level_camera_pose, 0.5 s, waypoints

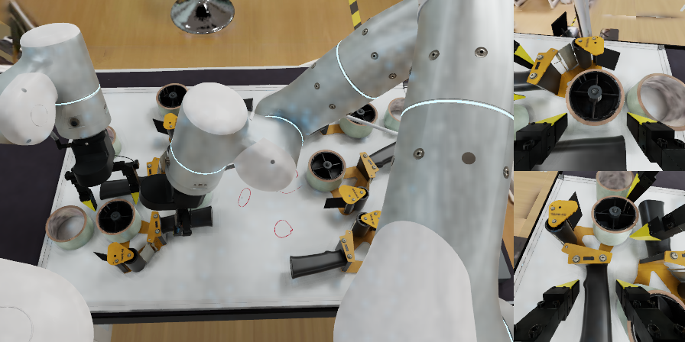R -175 834 373, -30 95 -7, -19 1 98, 58. L -309 828 416, 11 92 -39, -98 4 -18, 86. Camera 894, 0 86 51, 100 0 0
R456708343470595493481501598058 L423707354511592461402504482086

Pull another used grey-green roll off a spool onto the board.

R456711344469595494481501598019 L423710351510591460402503481048
